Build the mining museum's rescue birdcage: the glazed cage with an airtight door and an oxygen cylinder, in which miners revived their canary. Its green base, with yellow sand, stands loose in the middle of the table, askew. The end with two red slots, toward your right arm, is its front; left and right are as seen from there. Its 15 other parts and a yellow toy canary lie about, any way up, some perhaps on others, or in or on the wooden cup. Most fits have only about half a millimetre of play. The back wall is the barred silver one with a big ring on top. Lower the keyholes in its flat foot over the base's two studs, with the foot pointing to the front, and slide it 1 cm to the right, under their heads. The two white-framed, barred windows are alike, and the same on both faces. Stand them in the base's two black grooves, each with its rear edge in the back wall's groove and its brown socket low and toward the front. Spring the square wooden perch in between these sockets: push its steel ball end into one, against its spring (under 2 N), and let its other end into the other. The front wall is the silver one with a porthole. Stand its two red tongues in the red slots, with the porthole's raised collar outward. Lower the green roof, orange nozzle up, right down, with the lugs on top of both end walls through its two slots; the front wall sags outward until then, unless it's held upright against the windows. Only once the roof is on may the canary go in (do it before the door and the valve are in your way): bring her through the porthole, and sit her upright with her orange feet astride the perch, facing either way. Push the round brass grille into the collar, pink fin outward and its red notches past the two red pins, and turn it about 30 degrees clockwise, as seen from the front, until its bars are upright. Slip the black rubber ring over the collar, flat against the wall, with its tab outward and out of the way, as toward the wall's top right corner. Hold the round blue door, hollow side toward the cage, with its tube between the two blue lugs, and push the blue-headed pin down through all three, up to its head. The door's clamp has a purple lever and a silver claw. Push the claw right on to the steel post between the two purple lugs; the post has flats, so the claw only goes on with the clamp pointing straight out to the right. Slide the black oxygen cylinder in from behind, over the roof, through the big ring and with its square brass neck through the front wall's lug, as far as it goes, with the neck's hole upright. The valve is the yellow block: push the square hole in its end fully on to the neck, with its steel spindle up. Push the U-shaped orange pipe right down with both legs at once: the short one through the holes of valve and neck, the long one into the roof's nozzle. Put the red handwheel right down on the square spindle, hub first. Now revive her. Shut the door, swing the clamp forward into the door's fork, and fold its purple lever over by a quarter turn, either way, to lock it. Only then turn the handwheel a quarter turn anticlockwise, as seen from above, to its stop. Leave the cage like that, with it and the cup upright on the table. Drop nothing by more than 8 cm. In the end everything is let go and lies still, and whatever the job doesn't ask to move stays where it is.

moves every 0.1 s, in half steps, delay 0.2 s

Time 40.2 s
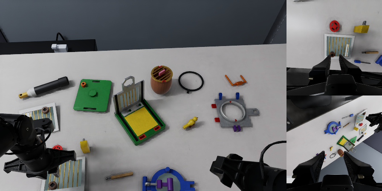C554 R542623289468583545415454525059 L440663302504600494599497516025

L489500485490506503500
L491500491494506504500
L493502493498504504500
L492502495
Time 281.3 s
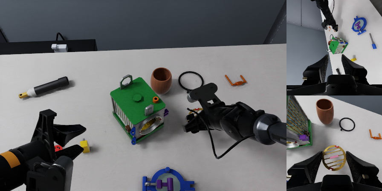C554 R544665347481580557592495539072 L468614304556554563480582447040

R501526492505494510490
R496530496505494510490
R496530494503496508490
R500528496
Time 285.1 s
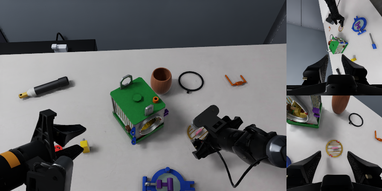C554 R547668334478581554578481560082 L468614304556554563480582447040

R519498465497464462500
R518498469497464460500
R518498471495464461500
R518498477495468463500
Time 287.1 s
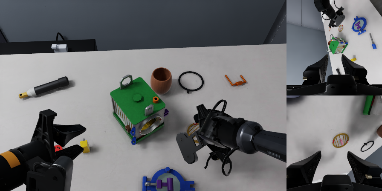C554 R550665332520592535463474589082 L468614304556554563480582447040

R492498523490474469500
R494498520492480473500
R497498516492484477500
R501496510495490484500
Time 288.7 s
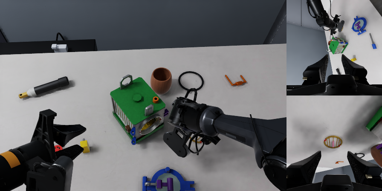C554 R544666341536587533435498576082 L468614304556554563480582447040

hold
hold
hold
hold
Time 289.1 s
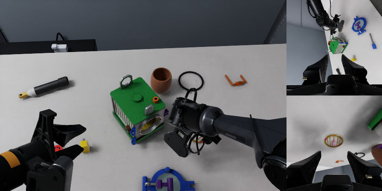C554 R544665341537587533434499576082 L468614304556554563480582447040

R500500500498500500460
R500500500498500500460
R500500500500500500460
R500500500500500500476
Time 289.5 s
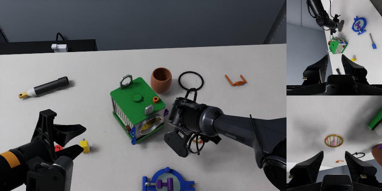C554 R544665341537587533435499576057 L468614304556554563480582447040

R498500500500500500490
hold
hold
hold
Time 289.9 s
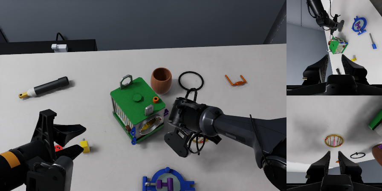C554 R544665341537587533435499576024 L468614304556554563480582447040

hold
R502512502
R506524504
R509534509
R509538509
R511536509
R509526509
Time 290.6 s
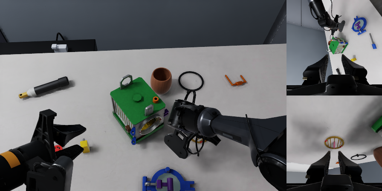C554 R545668341538587533435500576024 L468614304556554563480582447040

R507522507
R507520507
R507522507
R507520507
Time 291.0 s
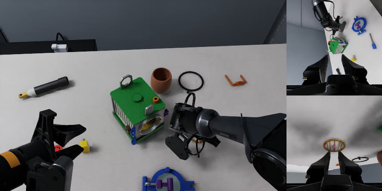C554 R546672342538587533434500576024 L468614304556554563480582447040

R508518505
R508516505
R506514504
R504510502
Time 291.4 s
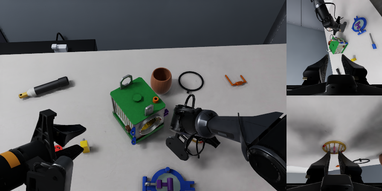C554 R546675342538586533434500576024 L468614304556554563480582447040

R504506502
R504504502
R504504502
R504504502
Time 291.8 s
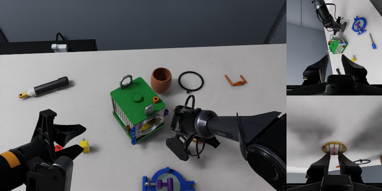C554 R547676342538586533435500576024 L468614304556554563480582447040

R504504500
hold
hold
hold
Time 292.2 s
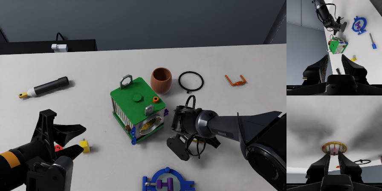C554 R547676343538587533434500576024 L468614304556554563480582447040

hold
R500500500498502500476
R500500500498502500476
R498500500498500500490
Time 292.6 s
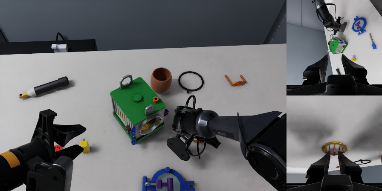C554 R547676343538587533435500576017 L468614304556554563480582447040

R498500500500502500495
R498500500500502500495
R498500500500502500495
R498490500
R498480500
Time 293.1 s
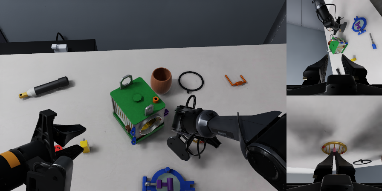C554 R547676343538587533435500576006 L468614304556554563480582447040

R491462493500500506495
R483444489501500512495
R464440479506500527495
R448446470511500537495
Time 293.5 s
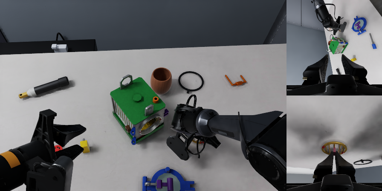C554 R547675342537588531436500577006 L468614304556554563480582447040

R437454461510500545495
R431460456512500549495
R429458458512502551495
R431456458512504551495
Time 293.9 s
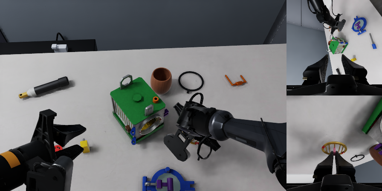C554 R540667337521592533439486578006 L468614304556554563480582447040

R433454461512506553495
R433452461510506553495
R435452463510506553495
R437450465510508553495
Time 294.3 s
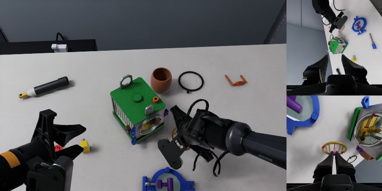C554 R530662330498593537447467578006 L468614304556554563480582447040

R439448465510508553495
R440446467510510553495
R444444469508510553495
R448442474508512553495
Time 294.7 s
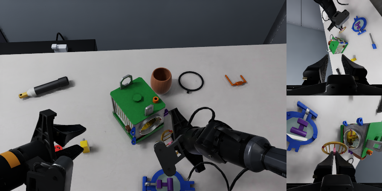C554 R522657324476588541461453579006 L468614304556554563480582447040

R452442476508514553495
R454442478508514553495
R459444483506516553495
R463444487506518553495
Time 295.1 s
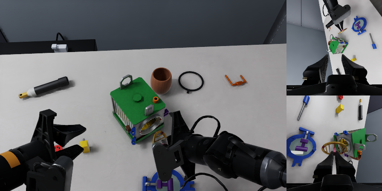C554 R515651319458578545481443580006 L468614304556554563480582447040

R468446493504520552495
R472448496504522552495
R476452502502526550495
R481456507502528548495
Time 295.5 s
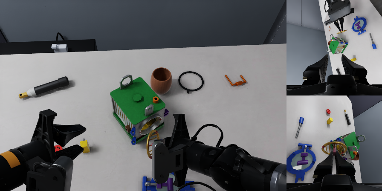C554 R509646317445566551504441581006 L468614304556554563480582447040

R489466515502530544495
R494476522503532540495
R500496530501536534495
R505512535499542532495
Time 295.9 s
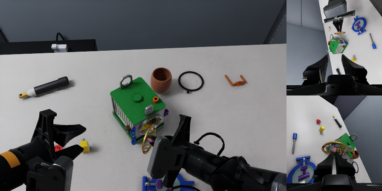C554 R507642317440554558527446579006 L468614304556554563480582447040

R513530539500544524495
R521542542503548518495
R525554540505546510495
R527556534506540504495
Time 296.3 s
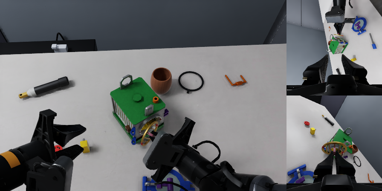C554 R508647323448547572554453570006 L468614304556554563480582447040

R524546528508534503495
R512532527508524503495
R502520528510518503495
R496512526508512503495
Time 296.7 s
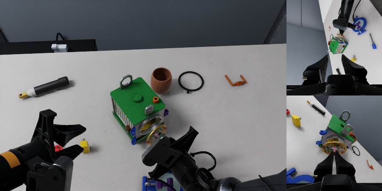C554 R513659327465547581567452556006 L468614304556554563480582447040

R494508522508510503495
R495502518508506503495
R493496517508504503495
R489490517508502505495
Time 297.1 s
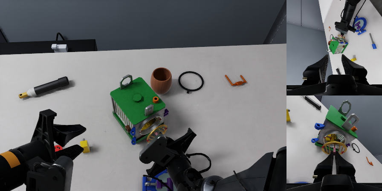C554 R513664331472547584570450551006 L468614304556554563480582447040

R488488519508502505495
R488488521508502505495
R488488521508500505495
R491486515508500505495
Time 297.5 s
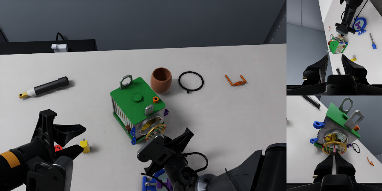C554 R512666332473547584571450550006 L468614304556554563480582447040

R491482511506500504495
R491482507506498504495
R491482507506498504495
R494484506506498504495
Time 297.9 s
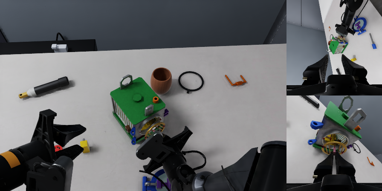C554 R512666334474546585571450549006 L468614304556554563480582447040

R492484503506498504495
R494484504506498502495
R496486504
R496488504
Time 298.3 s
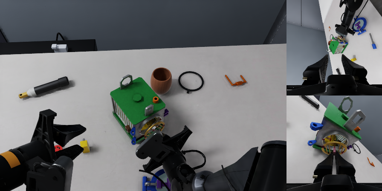C554 R511666334473546585571450549006 L468614304556554563480582447040

R496490502
R498494500
R500496500
hold
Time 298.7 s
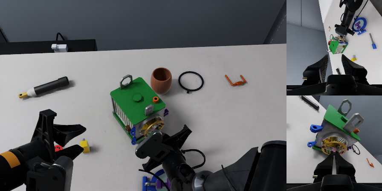C554 R511665335473544585571450549006 L468614304556554563480582447040

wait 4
R496500504
R491498507
R491498509
R495502508500500500495
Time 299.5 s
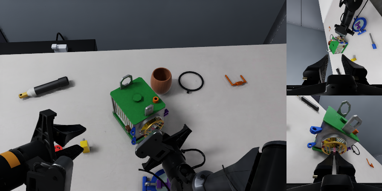C554 R510664335473543586572450548006 L468614304556554563480582447040

R500506504
R500508502
R500508502
R500508502
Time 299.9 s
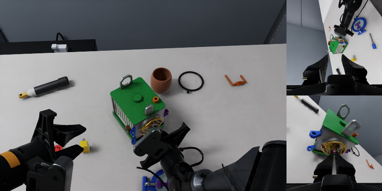C554 R509663336472542586572450548006 L468614304556554563480582447040

R500510502
R502510500
R502510500
R502508498
R500506498
R500504498
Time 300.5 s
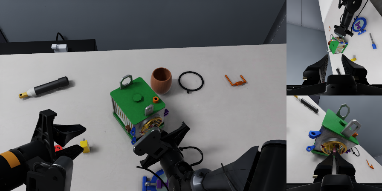C554 R509663337472542586572450548006 L468614304556554563480582447040

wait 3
R500502500
R500502502
R498502502
R498502504502500498495
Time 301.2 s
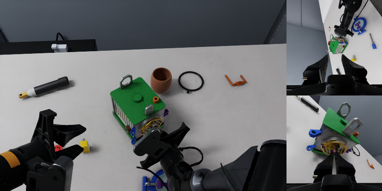C554 R510664336472543586572450548006 L468614304556554563480582447040

R498500504
R498498506
R498494506500500502495
R496494504
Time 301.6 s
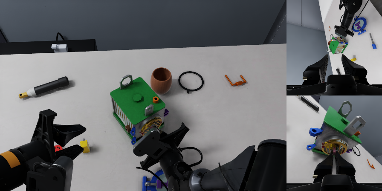C554 R509665337473543586571449548006 L468614304556554563480582447040

R496498504
R496496504
R498496506
R500496506504500496495
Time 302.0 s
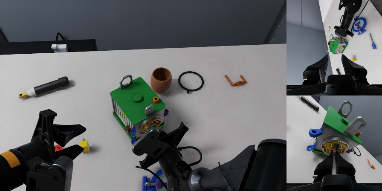C554 R509665337472544586572450549006 L468614304556554563480582447040

R500496506502500500495
R498494506500500504495
R497492508
R496492506
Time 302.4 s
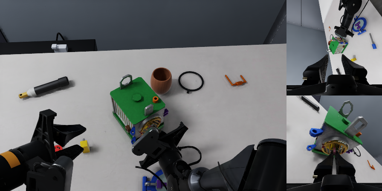C554 R509665337472544586571449549006 L468614304556554563480582447040

R493492509502502502495
R491490511
R491490513
R493490513
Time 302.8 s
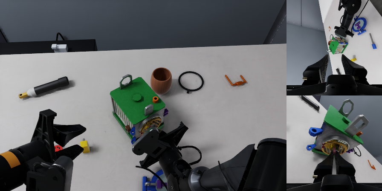C554 R509666337472545585571450549006 L468614304556554563480582447040

R493490511
R495490510
R495490510
R495488510
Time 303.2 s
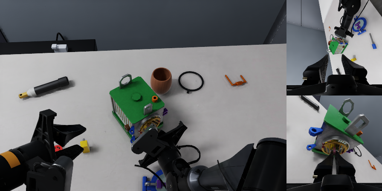C554 R508666338473545585571450549006 L468614304556554563480582447040

R495490510
R495490508
R498490506
R498492504
R500492504
R500492504
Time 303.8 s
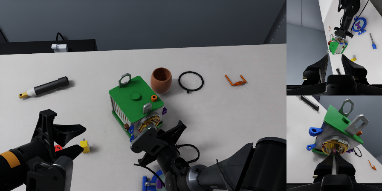C554 R508665339473545585571450549006 L468614304556554563480582447040

R500494502
R500494502
R500494502
R500494502
R500494502
R500494502
R500496502
R500496502
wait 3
R502498498504500502495
R502496494506500504495
R505496492509500507495
R503502488509498507495
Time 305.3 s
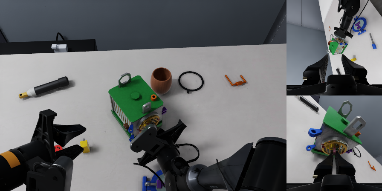C554 R508664339473543586572450548006 L468614304556554563480582447040

R503508488506498504495
R501514490502498502495
R499518492
R499520492
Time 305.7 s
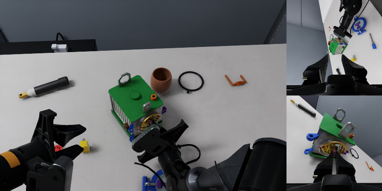C554 R508661340472535589575450543006 L468614304556554563480582447040

R499522492496496496495
R496522494494496496495
R496522494493496493495
R496524494491496491495
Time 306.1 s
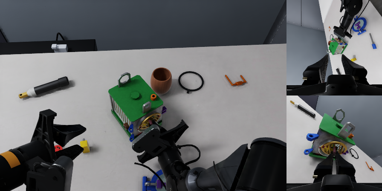C554 R508661340472534590575450542006 L468614304556554563480582447040

R496522496487496489495
R496522496485498489495
R496520494483498493495
R496520494482498497495
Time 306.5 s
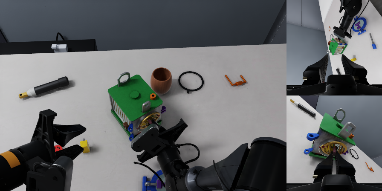C554 R508662341472535589574449543006 L468614304556554563480582447040

R499520492484496499495
R499520492488496497495
R501518490490498497495
R501518490490498497495
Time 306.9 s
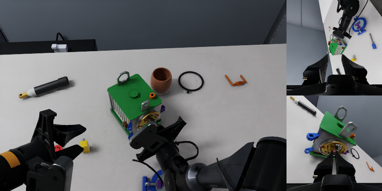C554 R507662341473539588574450545006 L468614304556554563480582447040

R499518490490498497495
R499518492492498497495
R501514492494498498495
R502510494
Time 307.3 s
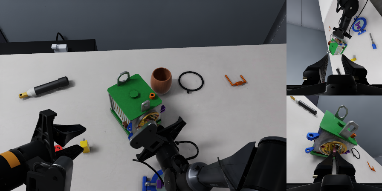C554 R507662341472541587574451547006 L468614304556554563480582447040

R502508494
R502506496
R502504496
R502504496
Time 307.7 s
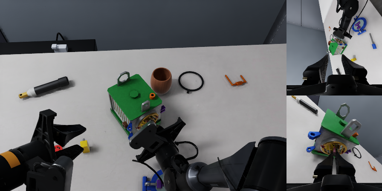C554 R507663340472543586573452548006 L468614304556554563480582447040

R502504498
R502504498
R502504498
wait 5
R498502500500500498495
hold
R498504500500500496495
R498504500
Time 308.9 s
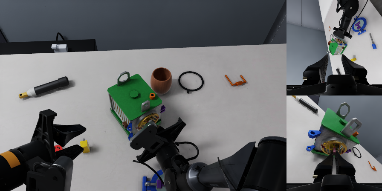C554 R507664340472543586573451548006 L468614304556554563480582447040

R498504502
R498504502
hold
hold
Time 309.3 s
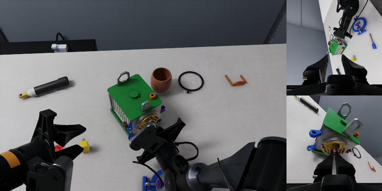C554 R507664340472543586572450548006 L468614304556554563480582447040

hold
hold
hold
hold
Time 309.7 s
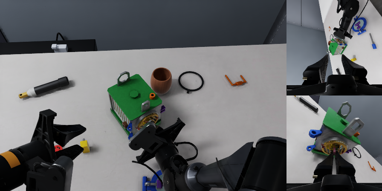C554 R507664340473543586572450548006 L468614304556554563480582447040

R500500502
hold
R500500504
R500498506
R498498506
R500498506
R500498506
R502498506
